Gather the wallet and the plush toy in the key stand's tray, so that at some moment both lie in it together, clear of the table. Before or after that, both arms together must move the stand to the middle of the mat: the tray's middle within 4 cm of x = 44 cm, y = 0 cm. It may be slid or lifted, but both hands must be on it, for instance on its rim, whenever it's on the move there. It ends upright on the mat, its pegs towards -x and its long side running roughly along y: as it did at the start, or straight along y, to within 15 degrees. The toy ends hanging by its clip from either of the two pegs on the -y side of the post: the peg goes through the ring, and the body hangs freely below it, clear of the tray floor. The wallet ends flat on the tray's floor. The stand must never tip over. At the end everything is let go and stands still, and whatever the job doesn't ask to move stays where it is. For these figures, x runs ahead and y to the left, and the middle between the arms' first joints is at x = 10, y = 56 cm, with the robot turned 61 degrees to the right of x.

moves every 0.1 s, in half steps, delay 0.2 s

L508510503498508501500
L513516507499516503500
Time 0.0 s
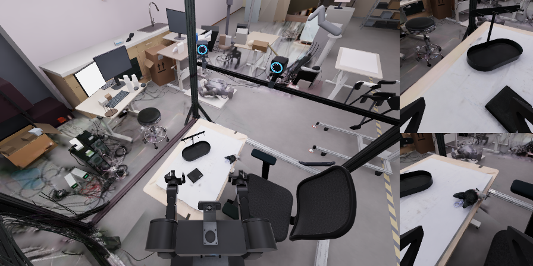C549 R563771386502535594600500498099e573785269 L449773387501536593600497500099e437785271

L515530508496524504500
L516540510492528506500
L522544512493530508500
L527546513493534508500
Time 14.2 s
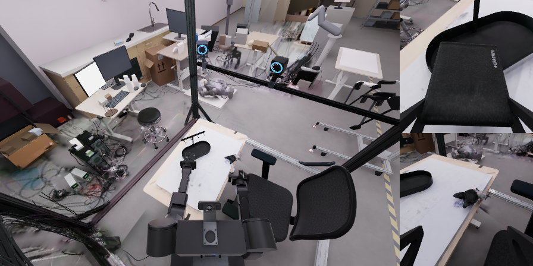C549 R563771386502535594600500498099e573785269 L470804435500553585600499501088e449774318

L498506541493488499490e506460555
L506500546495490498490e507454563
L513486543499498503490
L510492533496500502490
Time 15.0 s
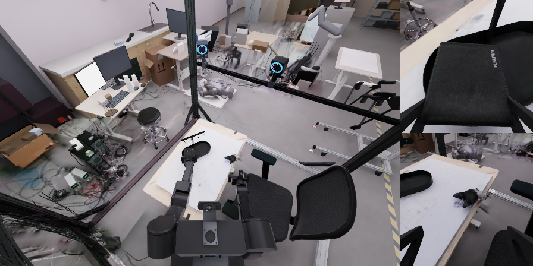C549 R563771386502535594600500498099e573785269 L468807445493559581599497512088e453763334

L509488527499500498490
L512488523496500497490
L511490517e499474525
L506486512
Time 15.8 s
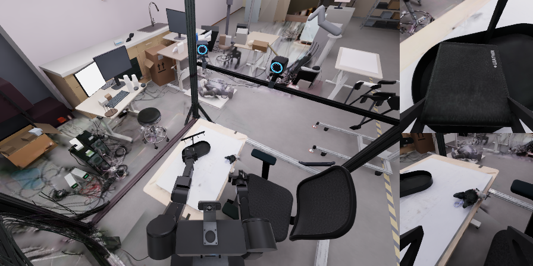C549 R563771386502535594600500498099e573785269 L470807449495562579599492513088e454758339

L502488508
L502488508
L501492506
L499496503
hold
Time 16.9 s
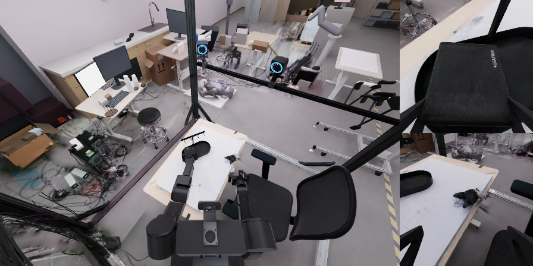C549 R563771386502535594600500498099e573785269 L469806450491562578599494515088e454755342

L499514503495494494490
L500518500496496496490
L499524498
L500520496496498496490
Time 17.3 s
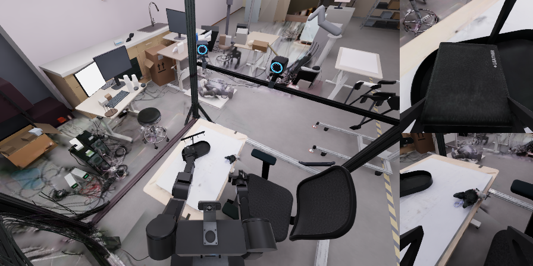C549 R563771386502535594600500498099e573785269 L470807452491563577598493518088e456751345

L501516493494498496490
L501514493
L501512493
L502508495498496496514
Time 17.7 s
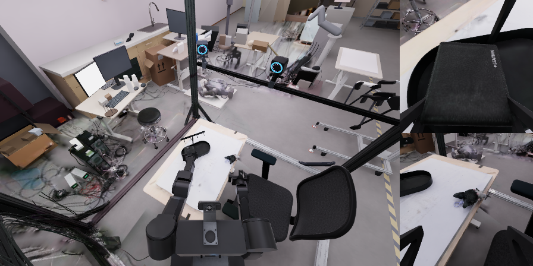C549 R563771386502535594600500498099e573785269 L470808452491564576598493518088e456748347

L500506496500496496513
L502506495498498496510
L503506496
hold
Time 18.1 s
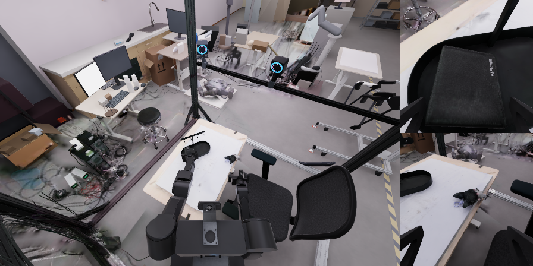C549 R563771386502535594600500498099e573785269 L469809452490564576598492519099e456748347

L501504497
L501504497
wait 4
R485506510500498500500 L504486485501498497500
R471510517497496499500 L505470470504496494500
R454516528496494500500 L510456457513494487492
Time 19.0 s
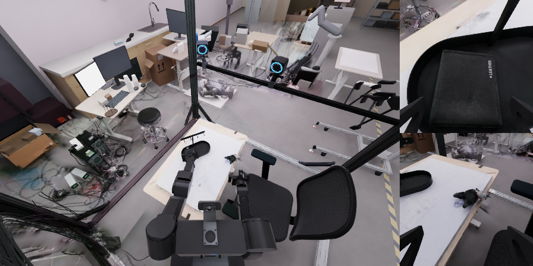C549 R563771386502535594600500498099e572785271 L469808451491567574597490521099e456752344

R443514538496492502500 L507446452513492482492
R436520541496490502500 L508434458517490476486
R434524542496490500500 L511434459520488472491
R454518528496494500500 L511456472514490479500e496528462
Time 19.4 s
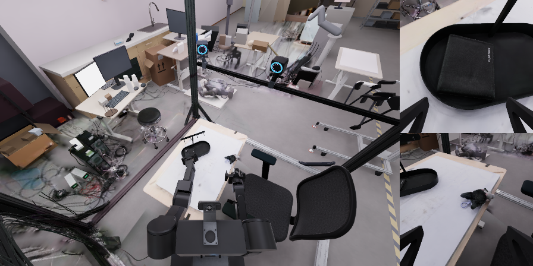C549 R554774391498537593600499503099e569785275 L470803440494564576594478526086e456765331

R450516530496492500500 L509470478510490479492e493518472
R445518537497492499500e493496544 L504466485511492481492
R449514532497492499500e497496539 L489470488510492484500
R446516532497492499500 L483478497509490482496
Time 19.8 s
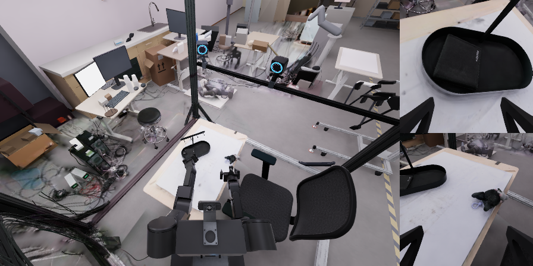C549 R545778397494540592600500507099e566785281 L473795436499559581586459531073e457771324

R446522534496492500500 L480478510510486475500e489500501
R447518529496492500500 L485480510506490481500e485496505
R446512532497492499500 L483472520507492487495
R444518535495492498500e496490549 L469464531511488481495
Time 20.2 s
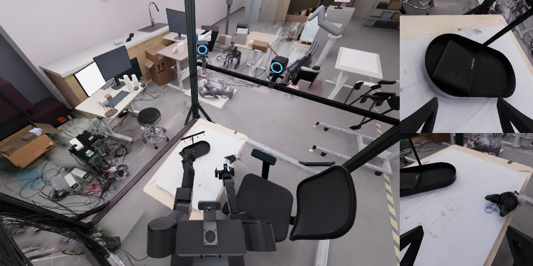C549 R536781403489542590599500512099e564784288 L471793436503556583574443536069e457772322

R448514531496492500500e501490547 L472464530509490482500
R446512532497490499500 L476462532509490482495
R448524535496492500500 L479468533510488475495e486484525
R455520530496494500500 L478476527507488483500e480484522
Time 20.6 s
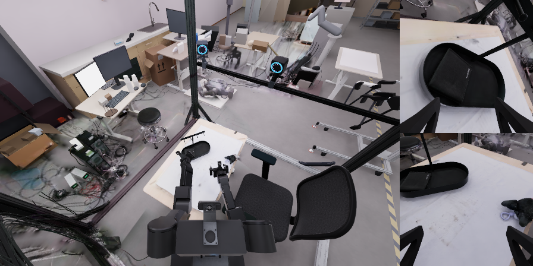C549 R528783408486543589599499517099e562783296 L466788440503551586563432538061e457771324

R443514529496492500500 L472470530507490487500
R438518533496492500500e493482553 L470466533508488480500
R450514530496492500500e501482551 L476472528505490484500
R448514531496490497500 L480468530508490480491
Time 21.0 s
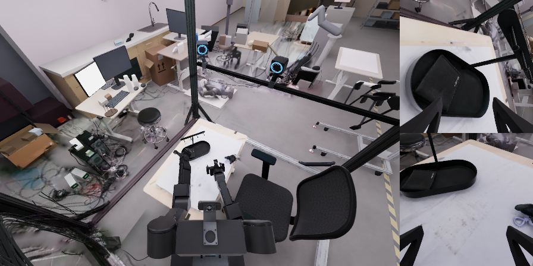C549 R518787414482546587598500520099e559781302 L463784445503546589548421539058e456769327

R450524534495492498500 L476470532510488475491e489482523
R455522527496494500500 L480478526505490484495e483484520
R446516530496492502500e487476549 L481472530506492486495
R445528537496492500500e490470559 L468466539509486478495
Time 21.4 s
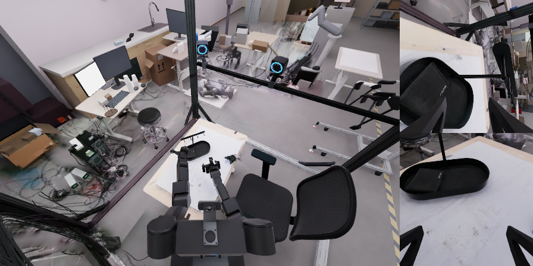C549 R510790420479547586597499525099e557778311 L461780449505541591530412538049e456766330

R464520531497494495500 L475472531505490484500
R472526532495498498500 L486472534507492483500
R463532534496496500500 L489478537508490480500
R464528531496496500500 L491486531503492483500e487474527
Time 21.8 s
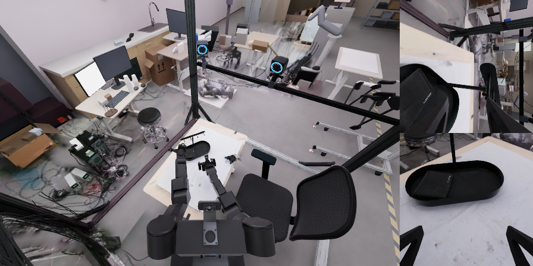C549 R503794426476548585596499528099e555773320 L456775455503535594516407534044e455762335

R475518531e494470546 L497482530503494487500e482474527
R483526524e498470541 L492486529503496496500
R488524524496496493500 L488486526503496496500
R498520519 L493486521503496496500
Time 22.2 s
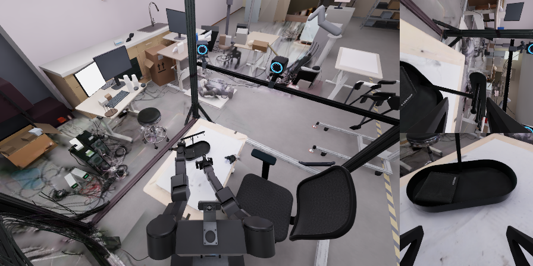C549 R496798431473548584595501531099e552769326 L456773460502533594502406533044e455759338

R495514516 L491492513
R487510513 L492496506
R487508513 L491494505
R489506514 L491490505
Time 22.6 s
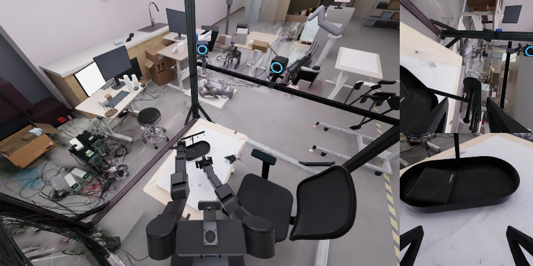C549 R497801434474550583595499530099e551766330 L457773462501532595500405532044e454756341

R491508513e498476528 L491490505e479494504
R491506513e498476528 L491490505e478494505
R496500511502496495500 L488492504500502509500
R504502507 L498496501
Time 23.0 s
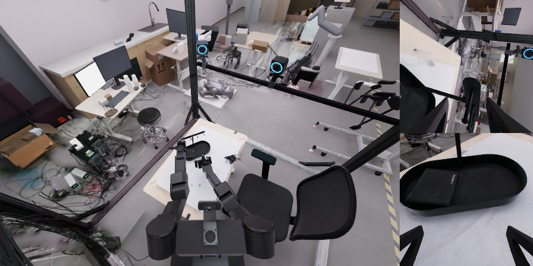C549 R494803436473550582595501531099e550763333 L455772463500531595499405531044e453756341

R502502504 L505494502
R502500504 L505494502
R503498505 L504494503
R503496505
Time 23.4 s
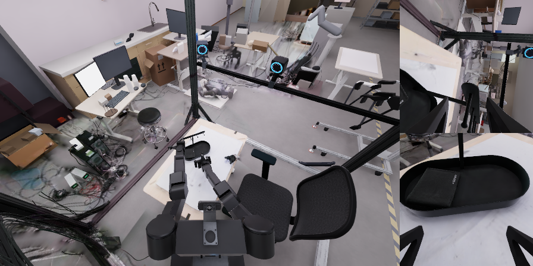C549 R495803437473550582595500531099e550762335 L455772463500531595500405531044e452756341

R502496504
R501496502 L497502499
hold
hold
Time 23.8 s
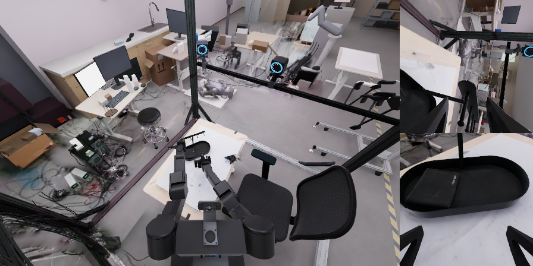C549 R495803437473550582595500531099e550762335 L455771463501531595500405531044e451755342

hold
L498504510
L497510520
L496516531
L496518536
L499526530
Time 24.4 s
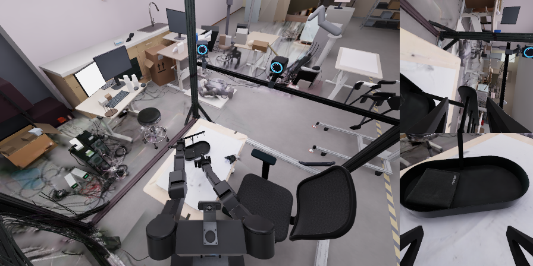C549 R495803437473550582595500531099e550762335 L455771467500530595501405530044e450751345

L500532522495500498500
L505532509494500496500
L505528497490500498500
L504518496496500497460
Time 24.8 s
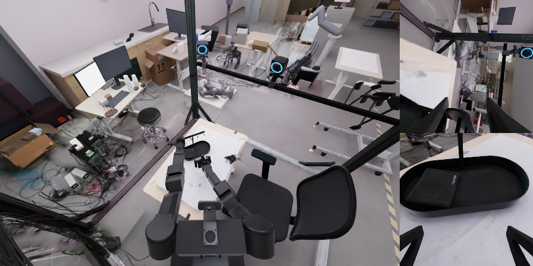C549 R495803437473550582595500531099e550762335 L454773473500529596501404529044e447741351

L505510497499500498460
L504512496497500499472
L505506497499500498476
L505508497499500498476
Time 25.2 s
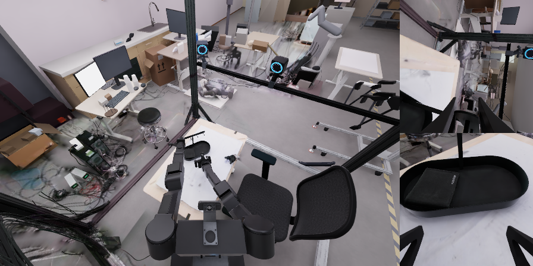C549 R495803437473550582595500531099e550762335 L454774472500530595500405530025e446740352

L505508497497500499476
L504506494499494498490
L504504489499490498490
L496504479502478499490
L496502470503468501490
L499502467503468501490
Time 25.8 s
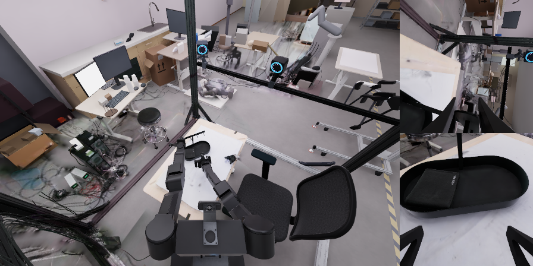C549 R495803437473550582595500531099e550762335 L453774471492532594498405532025e449743350

L503502470502470499490
L502502481501480497490
L503502483501484497490
L503502483502484499490
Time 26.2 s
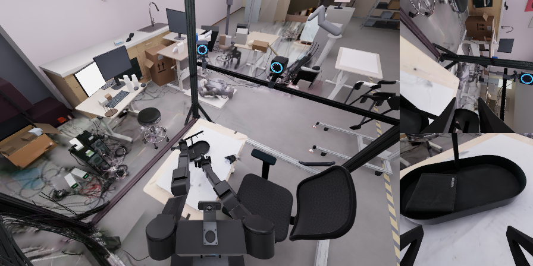C549 R495803437473550582595500531099e550762335 L453774466473531591491405530024e456750346

L504502482502482499490e509512491
L504504485502486499490e504508494
L509502487500490504490
L509504482500486504490
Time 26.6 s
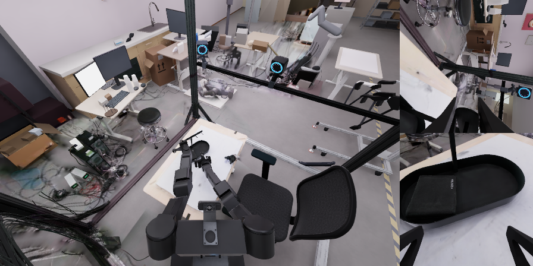C549 R495803437473550582595500531099e550762335 L453774463462532587485405528023e459751345

L508502485501490502490
L507506492
L506504495
L507504496
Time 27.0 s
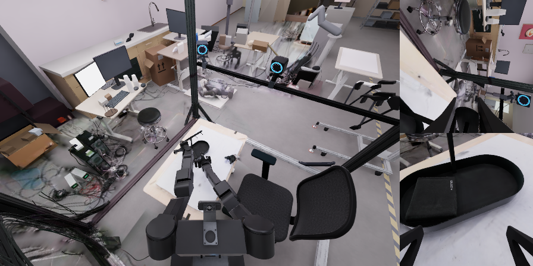C549 R495803437473550582595500531099e550762335 L453774461456532584484405527024e460751345

L507504496
L507504496
L507504496
L507504496
L508504498
L506504499
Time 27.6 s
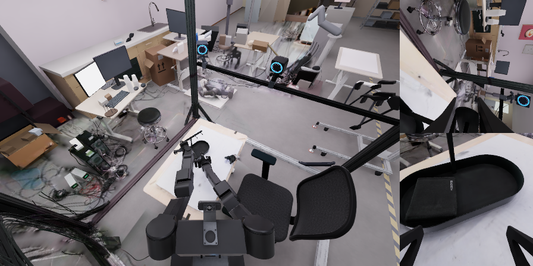C549 R495803437473550582595500531099e550762335 L453774461456531584485405527023e461752344

L506506499
L506504499
L506504499
L504502500
L504504500
L504502498
L504502498
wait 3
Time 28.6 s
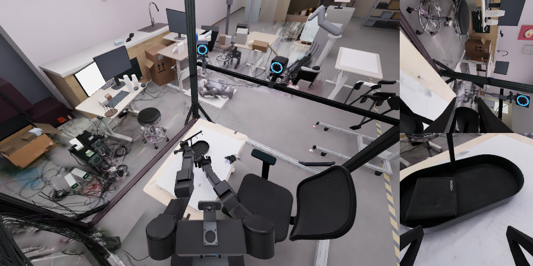C549 R495803437473550582595500531099e551761336 L453774461455531584485405527023e461752344

Re514482520
Re528464537
R504492507505496488500e532448549
R501484511506498495500e523440554
R498490505506498495500e515442548
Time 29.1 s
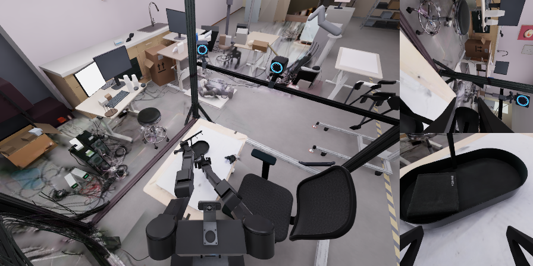C549 R495804436473551582595503530099e553757339 L453774461455531584485405527023e461752344

R513502503504500489500
R530508507500504491500
R530506507502506495500
R518502504
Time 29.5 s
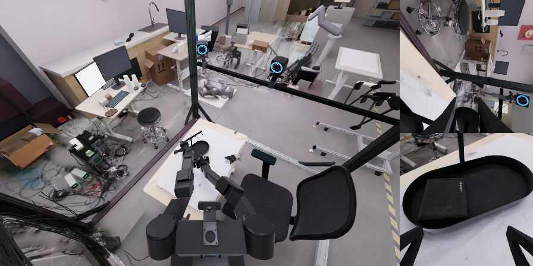C549 R493803436471550582595502532099e555751345 L453774461455531584485405527023e461752344

hold
R494504496
R496504497
hold
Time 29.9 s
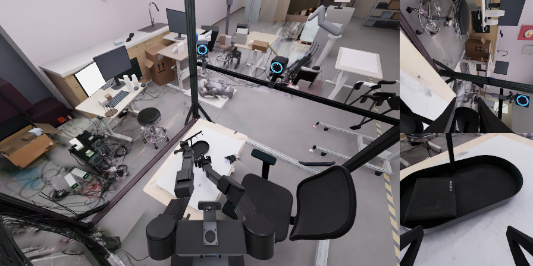C549 R495803437473549583595500531099e556750346 L453774461455531584485405527023e461752344

hold
hold
R499508507
R496514515498502501500
